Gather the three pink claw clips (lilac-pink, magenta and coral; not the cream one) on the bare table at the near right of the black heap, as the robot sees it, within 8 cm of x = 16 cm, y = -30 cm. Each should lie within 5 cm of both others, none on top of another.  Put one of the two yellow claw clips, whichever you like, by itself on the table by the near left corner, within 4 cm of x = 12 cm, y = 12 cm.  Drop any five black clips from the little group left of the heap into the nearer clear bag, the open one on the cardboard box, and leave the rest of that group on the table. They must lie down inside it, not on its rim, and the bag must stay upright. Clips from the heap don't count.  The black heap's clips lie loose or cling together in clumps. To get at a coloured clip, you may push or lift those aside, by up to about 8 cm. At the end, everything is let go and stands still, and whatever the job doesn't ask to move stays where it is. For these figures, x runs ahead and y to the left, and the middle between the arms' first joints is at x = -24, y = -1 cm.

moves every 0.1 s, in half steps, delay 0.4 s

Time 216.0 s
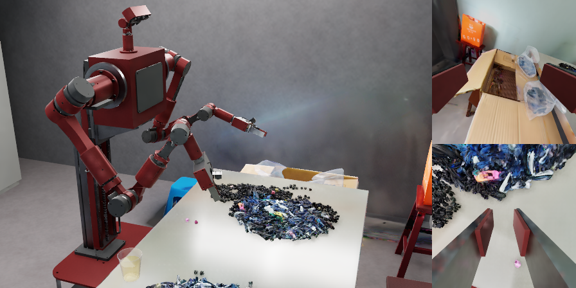C519 R503687638541591500501500400025e424680627 L560678787588534467476472407092e428692828

R594496574499496498500
R594498574
R594498574500496500500
R594498574
R581516561
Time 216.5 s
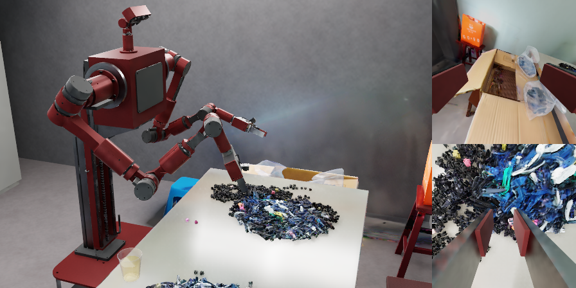C519 R529687658541591502505500400025e441670640 L560678787588534467476472407092e428692828

R570532551
R540538528
R518534508
R507522502
R501506502e496502512
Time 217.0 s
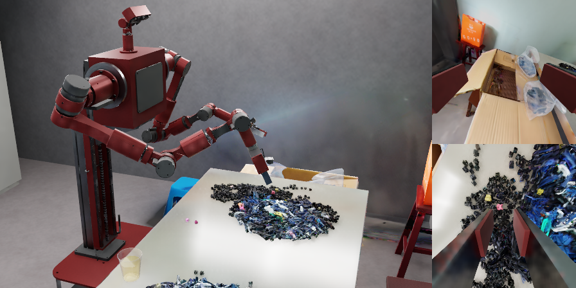C519 R553690676542591503507500400025e454656651 L560678787588534467476472407092e428692828

Re495502510
hold
hold
hold
R504504500
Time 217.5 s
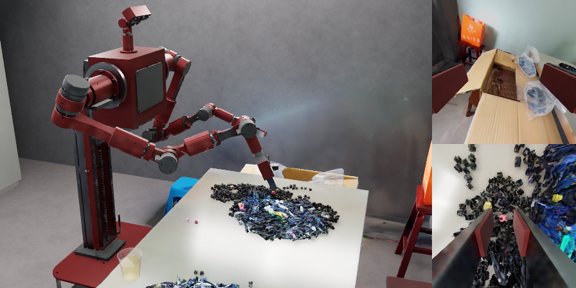C519 R557696678541591503507500400025e455653654 L560678787588534467476472407092e428692828

R509508501
R508510499
R506510500
R503512501
R500514500
R500510500
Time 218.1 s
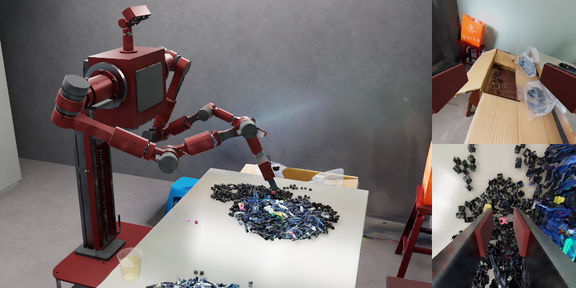C519 R558697678541591502506500400025e455653654 L560678787588534467476472407092e428692828

R500508500e493504515
R500506500500498500483e494502517
R499504503502498499483
hold
R500500500
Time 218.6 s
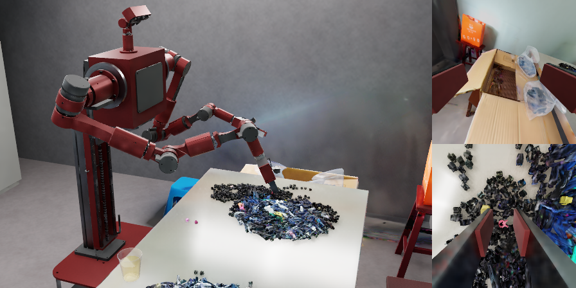C519 R559700678542591503506500400025e455653655 L560678787588534467476472407092e428692828

R500492500
R500484500
R500482500
R500482500
R500482500e501492515
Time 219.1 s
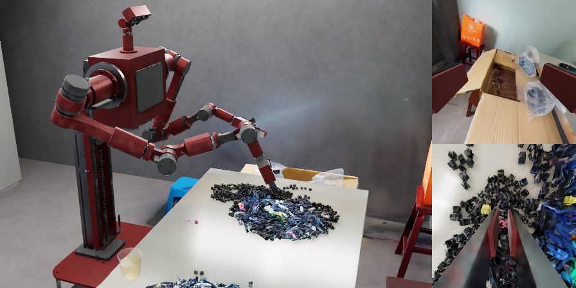C519 R559700678542591504508500400011e454653656 L560678787588534467476472407092e428692828

R500480500e502490516
R501488502
hold
hold
hold
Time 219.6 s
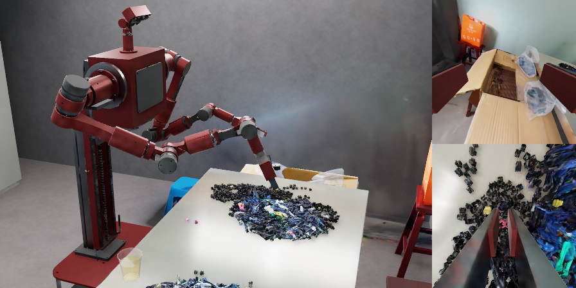C519 R559696678542591504507500400011e455652657 L560678787588534467476472407092e428692828

hold
R497482499
R495464498
R469458480500502500500
R441460462
R416480448500504500500
R402492439e443568490
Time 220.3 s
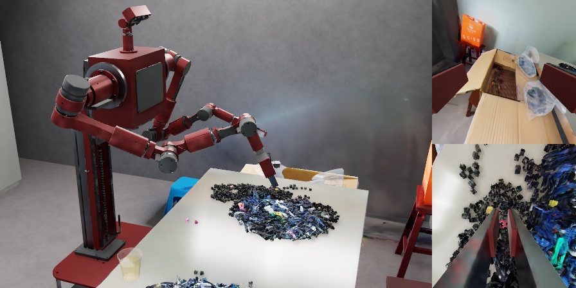C519 R558693678541591504507501400011e454652658 L560678787588534467476472407092e428692828

R396500434501504502500e439566486
R396504434
R396506434498504501500
R396504434500506500500
R396502434
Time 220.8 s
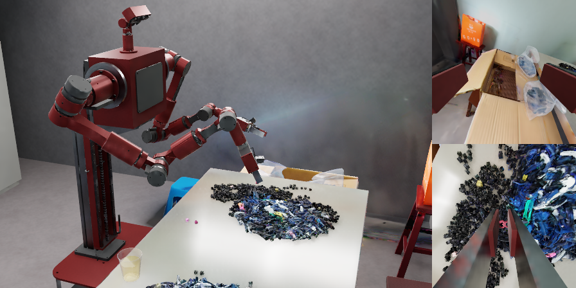C519 R538684666542591503506501400011e445664655 L560678787588534467476472407092e428692828

R396502434500504500500
R396504434
R396504434500504500500
R404524438
R410544442498504501500
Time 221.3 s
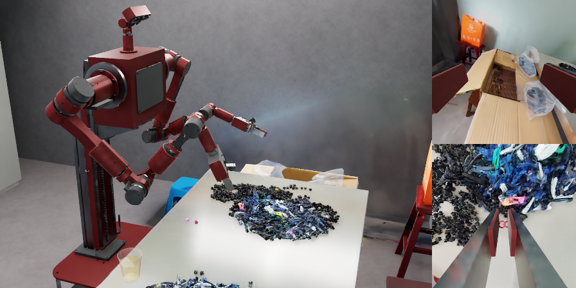C519 R510685648542591501502501400011e429678647 L560678787588534467476472407092e428692828

R442564464
R475578486
R490562495
R496542500
R498522501500500500511
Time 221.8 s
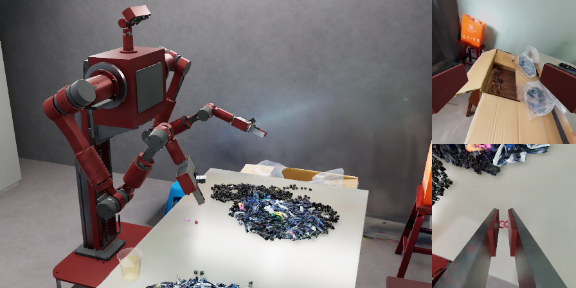C519 R485691632542591499498500400011e410687639 L560678787588534467476472407092e428692828

R498508501500500500511
hold
hold
hold
hold
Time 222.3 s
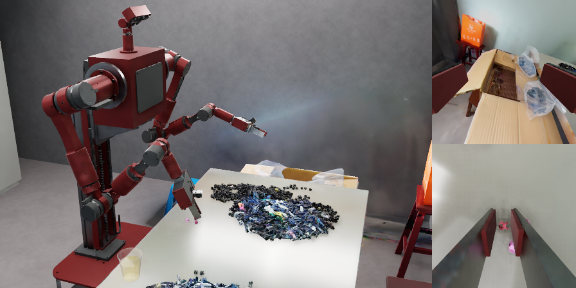C519 R483702631542591499498500400020e398691640 L560678787588534467476472407092e429692828

R500482500 L505500479507504506500
R499462498 L509500456511510511500
R498438490500500500540 L515494422518516519500
R494420483500500500540 L521492396526520524500
R487422471502500499540 L526490381530524527500
R482430458500500500531 L526496375530526529500
R483452460499500498509 L528500374530526529500
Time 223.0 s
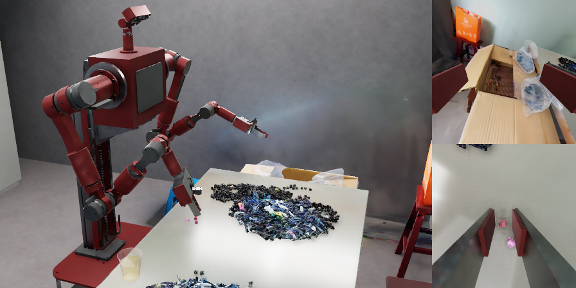C519 R482697631541591499498500400034e402690638 L560679780583543464472476407092e439693824

R486470469 L526508377532526529500
R492486484 L524514386530524527500
R500496496 L522520393527522526500
L516516423520518518500
L511510449511512513500
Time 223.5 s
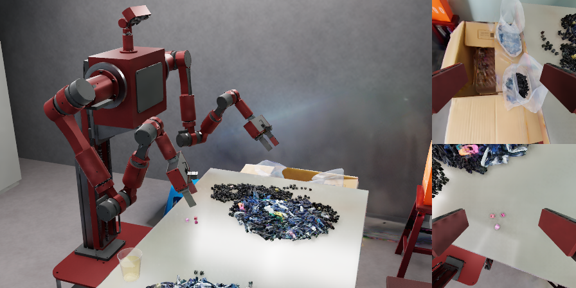C519 R478680623542591500499500400092e416684630 L567681748558574466456493411092e479686802

L505506474505504507500
L502498495
L500500500
hold
L510500486500496500460
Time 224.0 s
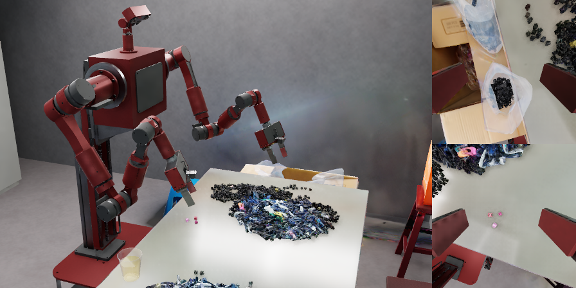C519 R478679621542591500498501400092e417684628 L571686726537589473442500418092e498671786

L519502471499492498460
L535500451499488496460
L546502434499482496464
L554500418499478496485
L560500409498476494495
